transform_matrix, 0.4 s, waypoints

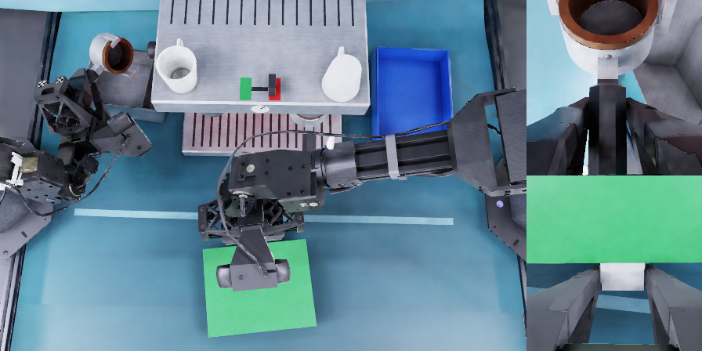R -63 24 41, -20 -4 -98, -10 99 -2, 25. L 183 302 101, 97 3 -26, -24 -25 -94, 20. Camera -173 -2 801, 27 1 -96, 2 -100 -1
right matrix: -0.973 -0.105 -0.204 -0.063 -0.098 0.994 -0.042 0.024 0.207 -0.021 -0.978 0.041; gripper: 0.025
left matrix: 0.089 -0.241 0.966 0.183 -0.968 -0.249 0.027 0.302 0.234 -0.938 -0.255 0.101; gripper: 0.020

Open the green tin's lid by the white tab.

right matrix: -0.974 -0.104 -0.203 -0.063 -0.097 0.994 -0.044 0.024 0.207 -0.023 -0.978 0.041; gripper: 0.022
left matrix: -0.005 -0.169 0.986 0.186 -0.947 0.317 0.049 0.305 -0.321 -0.933 -0.162 0.110; gripper: 0.000
